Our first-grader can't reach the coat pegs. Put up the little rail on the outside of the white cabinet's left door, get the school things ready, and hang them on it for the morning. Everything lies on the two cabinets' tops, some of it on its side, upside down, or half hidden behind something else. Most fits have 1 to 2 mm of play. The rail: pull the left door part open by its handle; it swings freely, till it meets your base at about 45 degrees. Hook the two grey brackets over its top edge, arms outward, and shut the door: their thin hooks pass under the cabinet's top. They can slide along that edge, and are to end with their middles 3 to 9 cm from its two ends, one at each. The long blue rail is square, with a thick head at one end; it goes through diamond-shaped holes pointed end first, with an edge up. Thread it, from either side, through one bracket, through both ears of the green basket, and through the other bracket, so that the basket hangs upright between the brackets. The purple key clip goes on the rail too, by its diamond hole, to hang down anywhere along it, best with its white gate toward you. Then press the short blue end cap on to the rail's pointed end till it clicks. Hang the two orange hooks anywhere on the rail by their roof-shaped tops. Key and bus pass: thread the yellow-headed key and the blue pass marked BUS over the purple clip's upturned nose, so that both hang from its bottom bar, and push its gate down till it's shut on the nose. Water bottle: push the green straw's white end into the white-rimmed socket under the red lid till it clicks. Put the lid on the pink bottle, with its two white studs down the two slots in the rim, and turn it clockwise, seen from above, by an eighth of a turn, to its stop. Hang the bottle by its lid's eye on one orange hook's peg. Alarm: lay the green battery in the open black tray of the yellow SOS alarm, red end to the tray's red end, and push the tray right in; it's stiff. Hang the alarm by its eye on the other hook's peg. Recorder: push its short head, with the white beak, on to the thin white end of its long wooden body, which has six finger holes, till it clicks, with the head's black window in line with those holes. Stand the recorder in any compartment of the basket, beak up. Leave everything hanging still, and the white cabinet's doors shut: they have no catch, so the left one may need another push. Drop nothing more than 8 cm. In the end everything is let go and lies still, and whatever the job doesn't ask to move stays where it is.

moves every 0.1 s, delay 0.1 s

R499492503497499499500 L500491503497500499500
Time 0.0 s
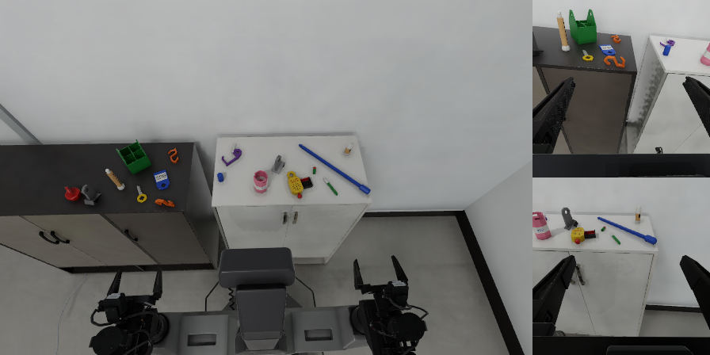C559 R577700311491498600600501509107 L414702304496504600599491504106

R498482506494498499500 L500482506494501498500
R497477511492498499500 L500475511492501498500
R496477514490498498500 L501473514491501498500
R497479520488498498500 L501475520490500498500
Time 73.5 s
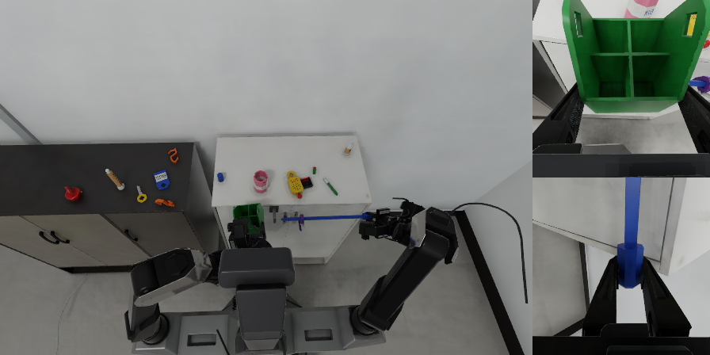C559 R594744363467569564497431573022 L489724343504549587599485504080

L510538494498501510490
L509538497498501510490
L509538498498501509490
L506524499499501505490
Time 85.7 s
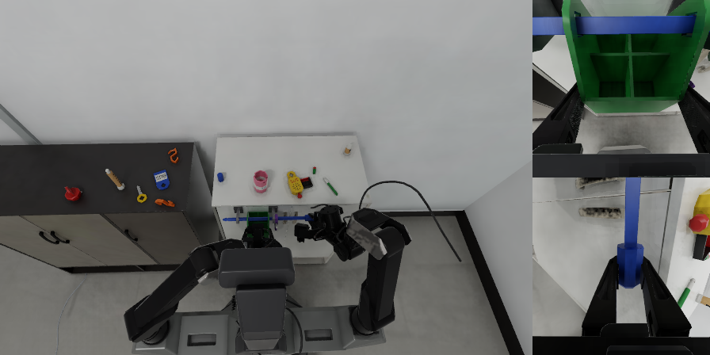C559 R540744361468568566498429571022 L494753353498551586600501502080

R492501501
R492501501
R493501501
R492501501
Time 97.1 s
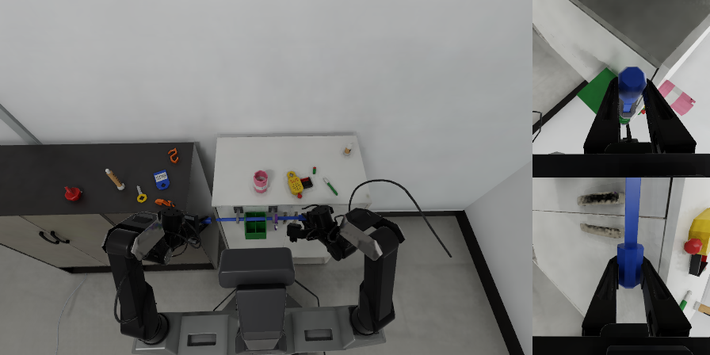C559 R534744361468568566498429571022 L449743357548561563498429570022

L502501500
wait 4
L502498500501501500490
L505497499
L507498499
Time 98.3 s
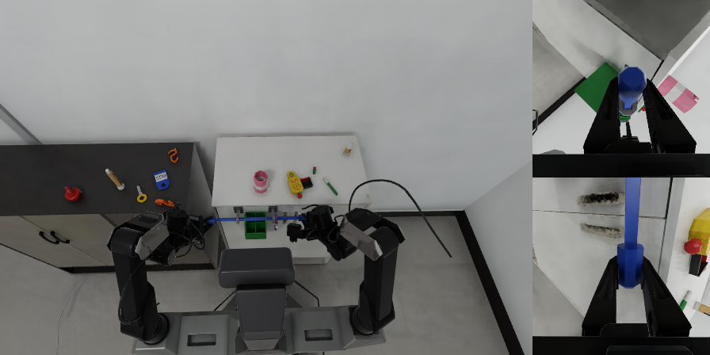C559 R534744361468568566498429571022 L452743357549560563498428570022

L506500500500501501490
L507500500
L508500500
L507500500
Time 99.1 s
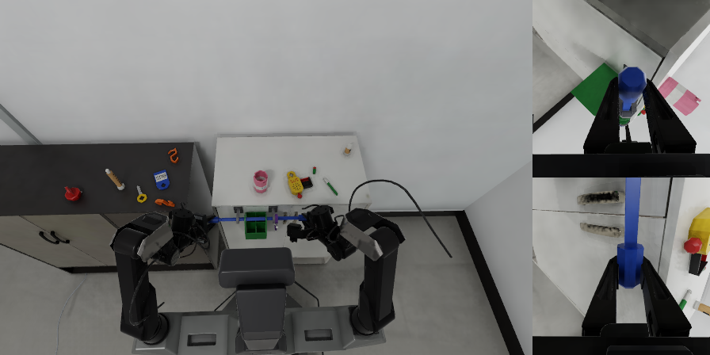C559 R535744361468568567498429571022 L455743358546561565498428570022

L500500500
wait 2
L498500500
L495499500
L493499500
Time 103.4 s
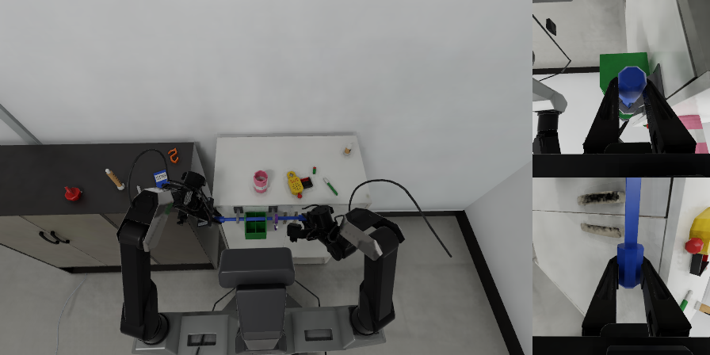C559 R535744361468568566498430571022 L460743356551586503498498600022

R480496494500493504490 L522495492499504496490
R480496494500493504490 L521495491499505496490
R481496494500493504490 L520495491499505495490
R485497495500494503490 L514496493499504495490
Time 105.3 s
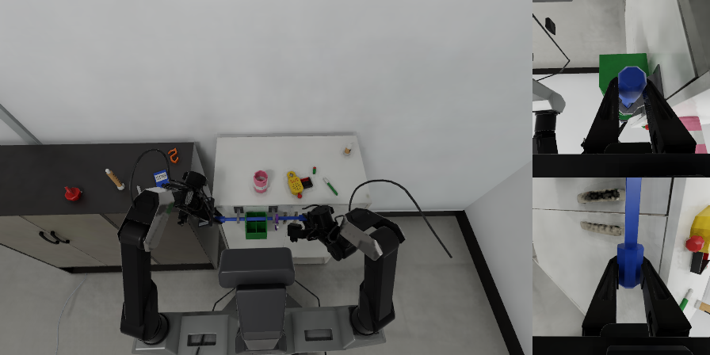C559 R535744361468568566498430571022 L461743356551586503497498600022

hold
R499500500500500501516 L499500500500500500522
R499500500500500501516 L499500500500500500522
R500500501500501500513 L499500500500499500518
R502501500
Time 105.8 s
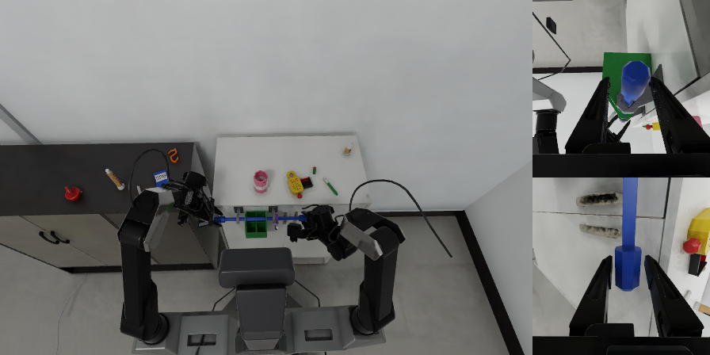C559 R534744361467567566498429571036 L461743356551586502497499600042

hold
hold
hold
R504491491 L493492493
R507481481 L486483484
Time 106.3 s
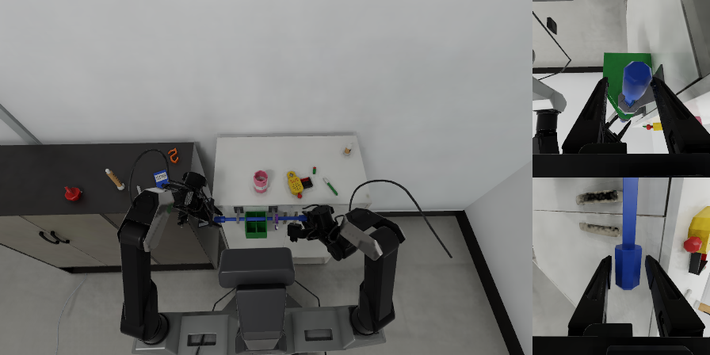C559 R536743359469569566498430572036 L459741354551586503497498600042

R504481486 L477480487502500503500
R500487495503499502500 L471483494503500506500
R499495500 L468489504503500509500
L467491511504501510500
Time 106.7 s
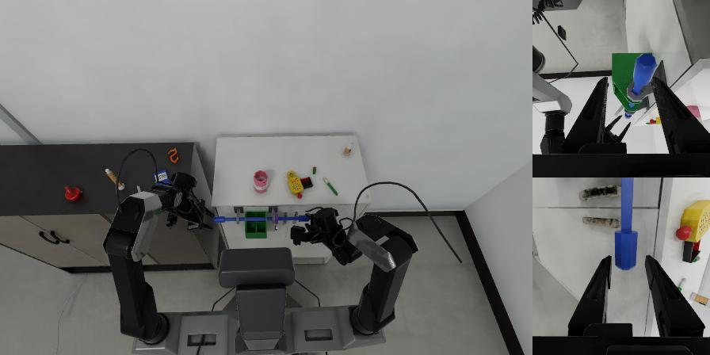C559 R537739357468567567499429571036 L450736352545589505499495600042

L467492515505501511506
L466492515504501511506
L467492515503502511506
L467492516503502511500
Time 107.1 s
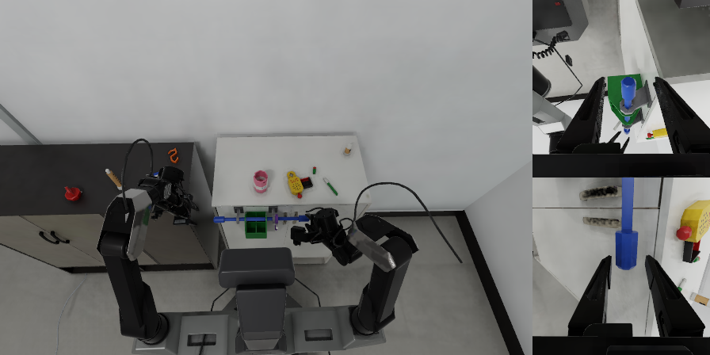C559 R537739357468567567499429571036 L437733357530595509504489599049

L467494515502502511505
L467494515501503511500
L467494515501503511500
L467493515501503511500
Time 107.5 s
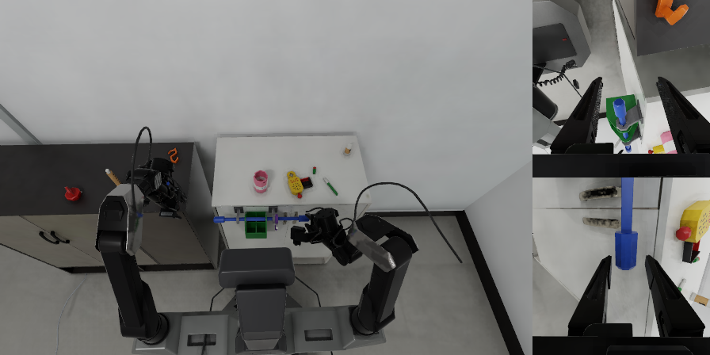C559 R537739357468567567499429571036 L422730362513599510511488599053

L467493515500503511500
L467494515499503511500
L467494515499504511500
L467494515499504511500
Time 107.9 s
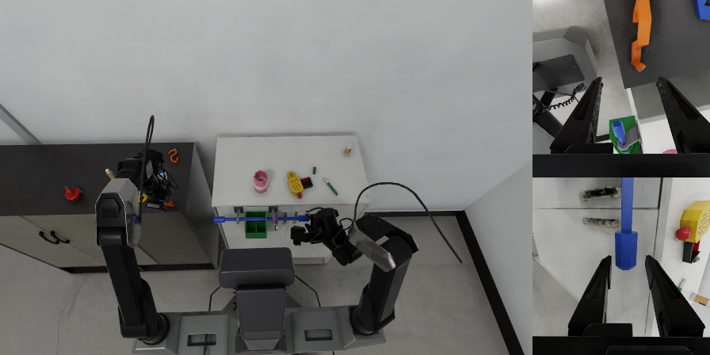C559 R537739357468567567499429571036 L409727367498600509519491598053

L466494515499504511500
L467494514499504511500
L480497509499502506500
L483498508499502505500
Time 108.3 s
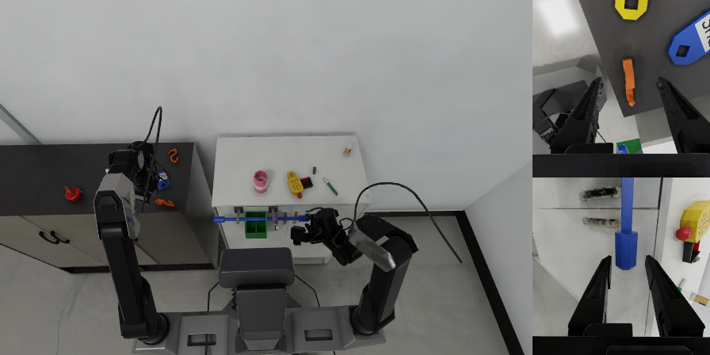C559 R537739357468567567499429571036 L399724371486599508525495597053

L481498508498503506500
L480498508499502506500
L486499506499501504500
L490503504499501503500
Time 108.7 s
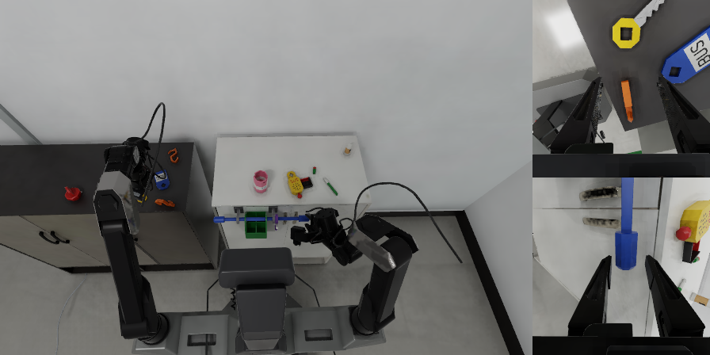C559 R537739357468567567499429571036 L393723374480598508528498596053

L491507503
L492509502499501502500
L493508501
L494508501
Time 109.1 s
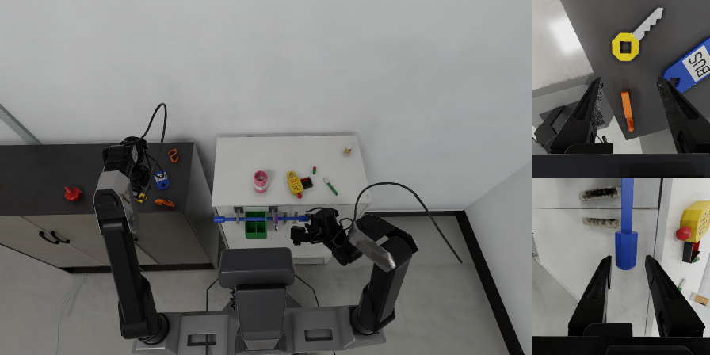C559 R537739357468567567499429571036 L390725375478597508530499595053

L493508501499500502500
L493508502
L496507501
L497504500
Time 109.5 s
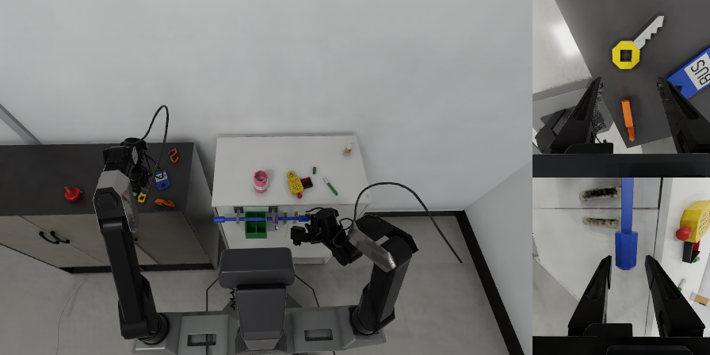C559 R537739357468567567499429571036 L389727375477597507530500595053

L498502499
L499502499
L499502500
L499502500
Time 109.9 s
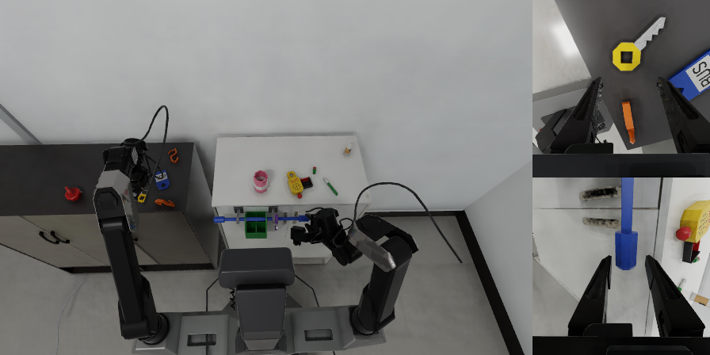C559 R537739357468567567499429571036 L389727375477597507530500595053

hold
L496513501500502500500
L492526503
L492527500499501499500
L495522500
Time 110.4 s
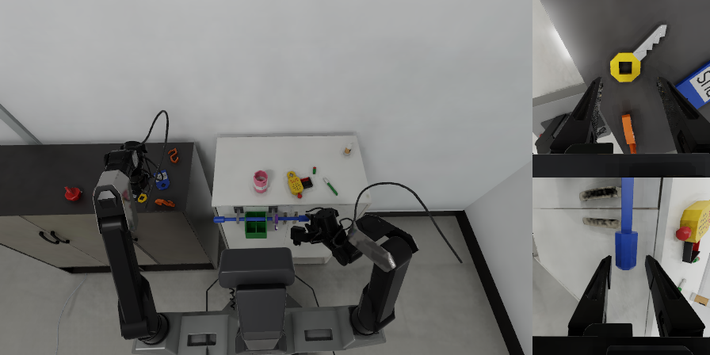C559 R537739357468567567499429571036 L386735376476597508532500595053

L497518500
L498517500
L499511499499500500460
L500505499499500500460
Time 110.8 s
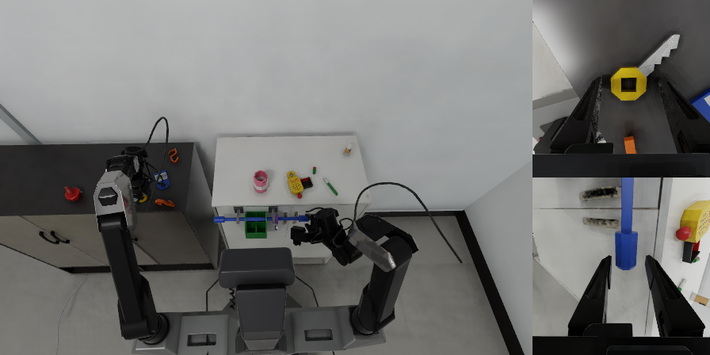C559 R537739357468567567499429571036 L385739377476597508532500595037

L501503499499500499460
L501503499499500499468
L501503499499500500468
L501503499499500500468
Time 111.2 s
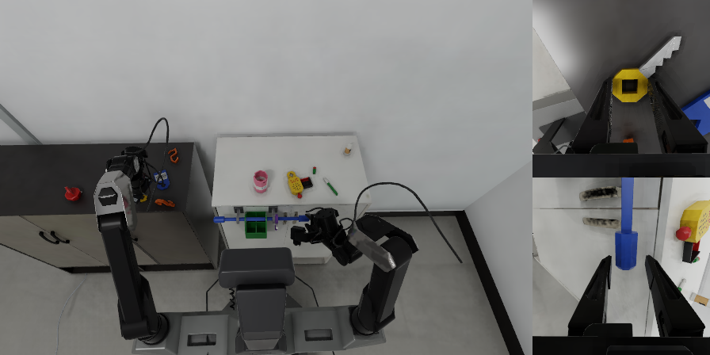C559 R537739357468567567499429571036 L385739377476597509532500595033

L501490498
L501478497
L501469498
L500464502503500500490
L500474502504500500490
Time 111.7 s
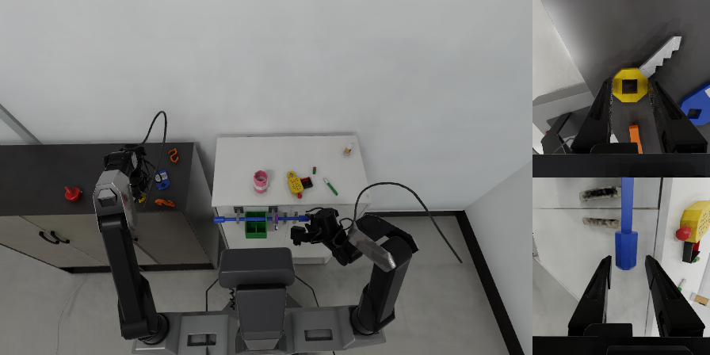C559 R537739357468567567499429571036 L385731375477597505532503595033

L500486503504500501490
L500494502
L500495501
L500495501
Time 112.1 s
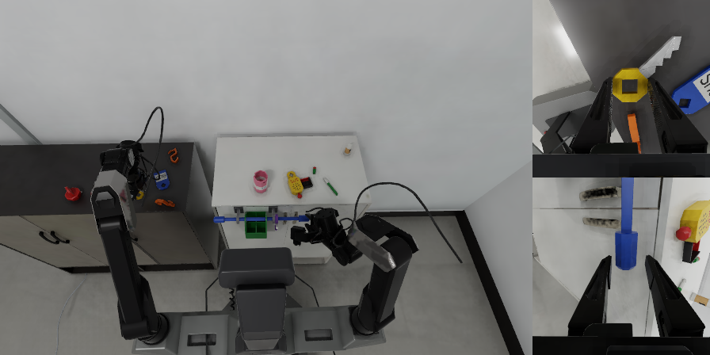C559 R537739357468567567499429571036 L385730375477597506532502595033

L500495502
L500495502
L500497501
hold
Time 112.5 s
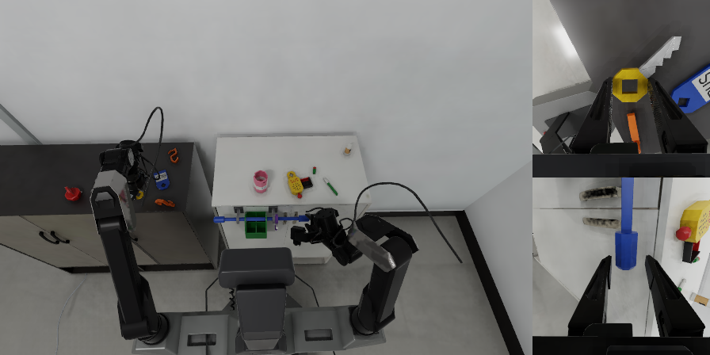C559 R537739357468567567499429571036 L385729375477597507532501595033

hold
hold
hold
R505491495500502501500 L511496492499509500490
R510482489499504503500 L522492483498517501490
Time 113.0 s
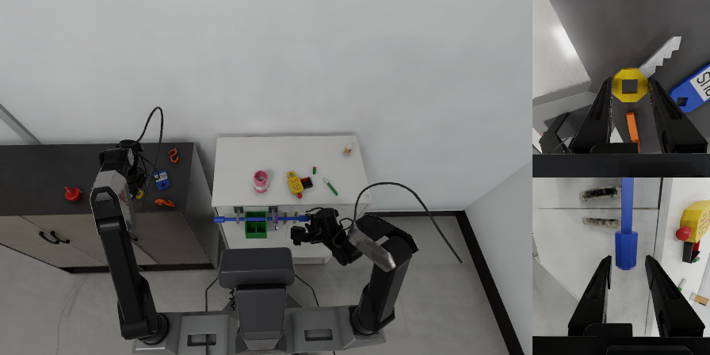C559 R537739356468567567499429571036 L385729374476597508536501593033

R514472494500507507500 L529490477498520502490
R516467501502510511500 L530491477499520502490
R518466506503512512500 L528493477499520503490
R519467507502512512500 L527493478500520503490
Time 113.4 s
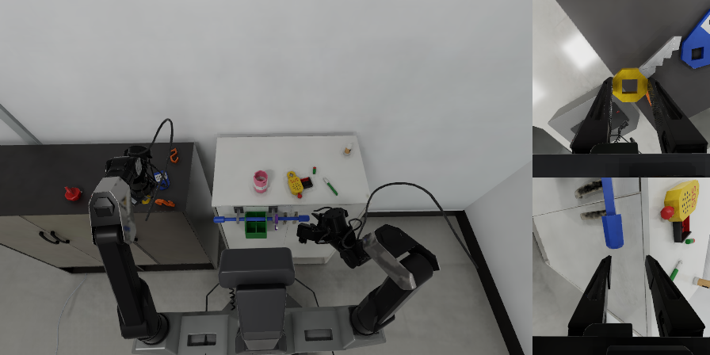C559 R543729354468565569516432571036 L397725367477596514560503580033

R519468507502512512500 L527493479501520503490
R519468507502513512500 L526494479501520503490
R519468506502512511500 L525494480502520503490
R518469506503512511500 L525495481502520503490
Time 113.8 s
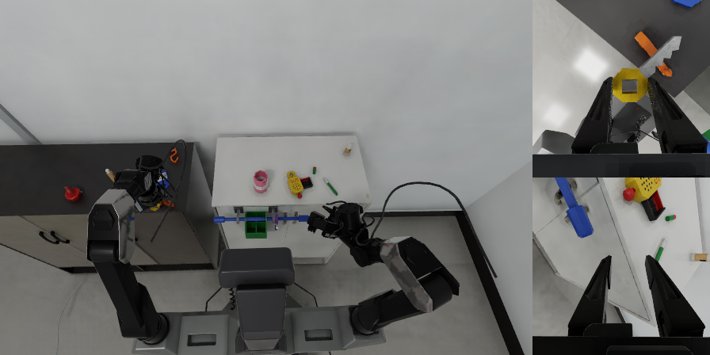C559 R549719357469561573538437568036 L407722360478595522580505560033

R512479504503508507500 L524495482503520503490
R505490502502502502500 L524496482503520503490
R502498500 L524496482503519504490
L524496483503520504490
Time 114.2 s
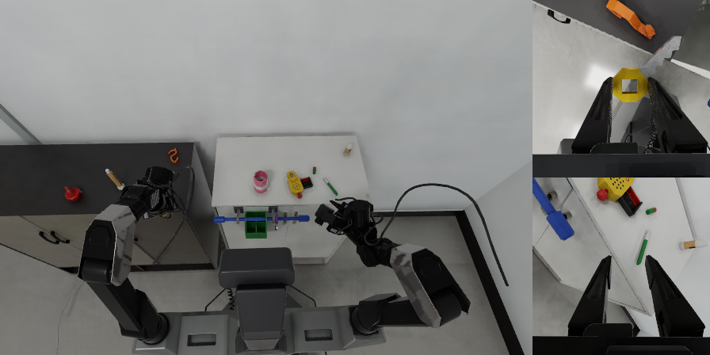C559 R552714358470557577546438564036 L416720354480593532593507536033

L524497484503520503490
L523497484504519503490
L523498484504520504490
L523498485504520504490
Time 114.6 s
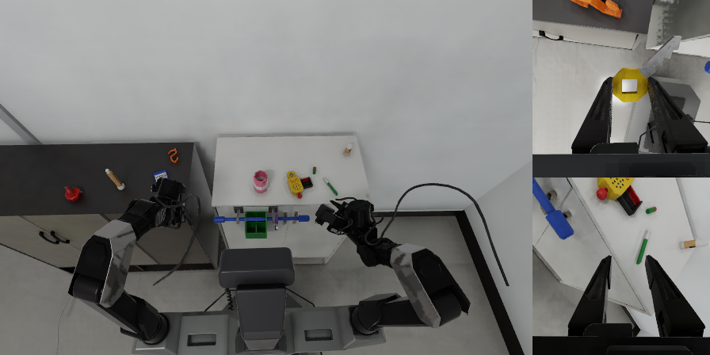C559 R552714358471557577546438564036 L426719349486590541599511509033

L523499486504520504490
L522499486504520504490
L522500486504519504490
L522500486504519504490
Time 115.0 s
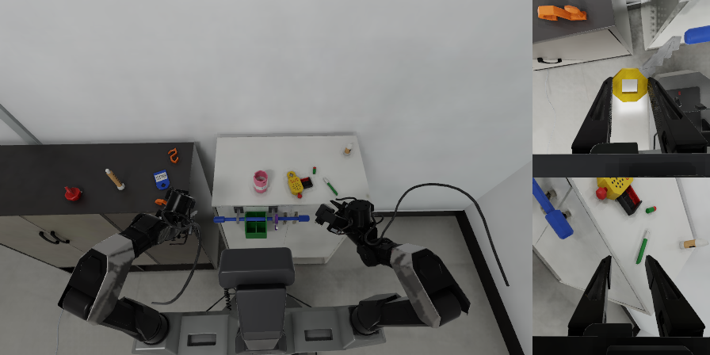C559 R552714358471557577546438564036 L436718344494586550596518480033

L523500486504520505490
L523500487505519505490
L523501488505519505490
L523502488504520506490
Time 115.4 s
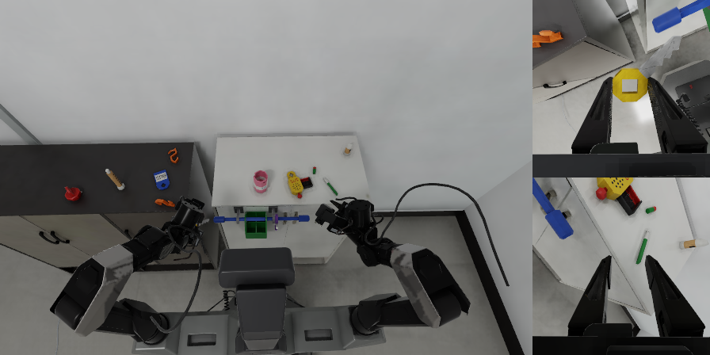C559 R552714358471557577546438564036 L444718341502583556588526459033

L523504488504519506490
L524504488504519506490
L524505488504519507490
L524505490504519507490
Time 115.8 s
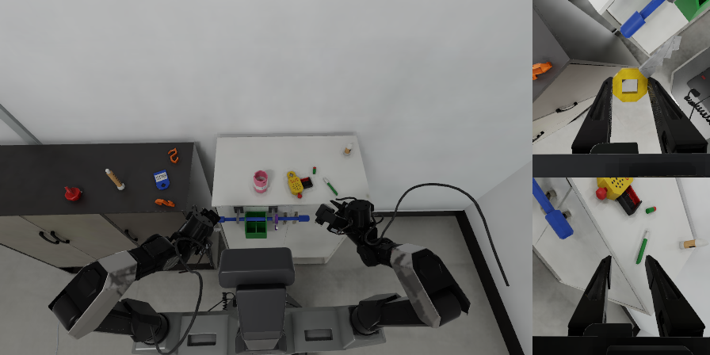C559 R552714358471557577546438564036 L454718336511580560569537438033

L525507491504518508490
L525509491504518509490
L526510491504518510490
L526510492504517510490
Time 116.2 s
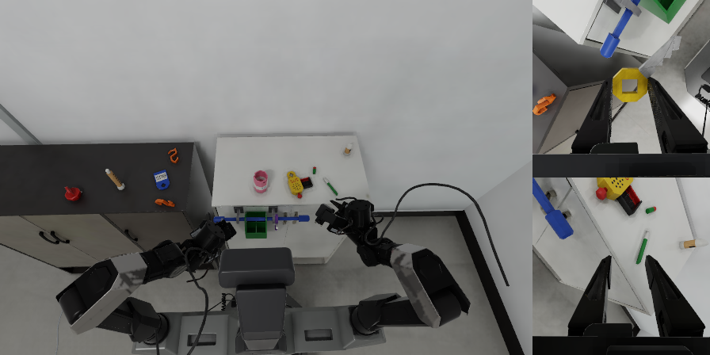C559 R552714358471557577546438564036 L463720334516577561550547427033

L526512494504517511490
L526513495505517512490
L527514497505515512490
L528516498505515513490
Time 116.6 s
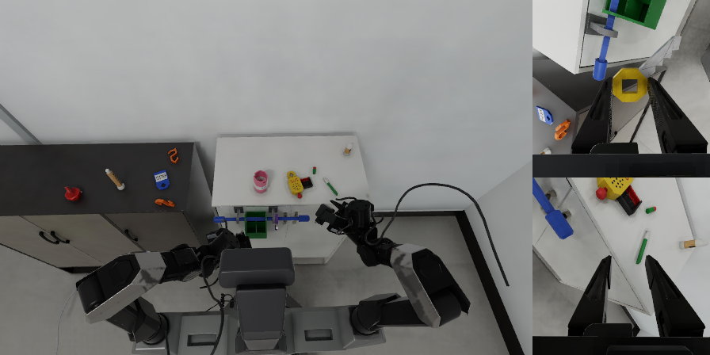C559 R552714358471557577546438564036 L472725333517576562524558422033

L528519501505514514490
L528521502505513514490
L528523504506512515490
L528525505506511516490
